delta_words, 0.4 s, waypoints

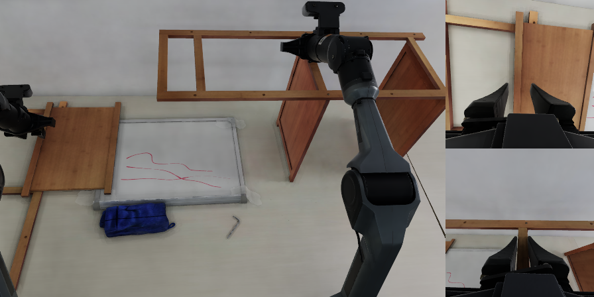R 243 513 704, -7 57 82, 100 0 8, 19. L -456 794 614, 4 96 28, 100 -6 7, 42. Camera 860, 6 80 60, 100 -8 0

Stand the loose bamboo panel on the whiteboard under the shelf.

R tipaway 0 close 19 L down 19 near 3 tipaway 0 open 1
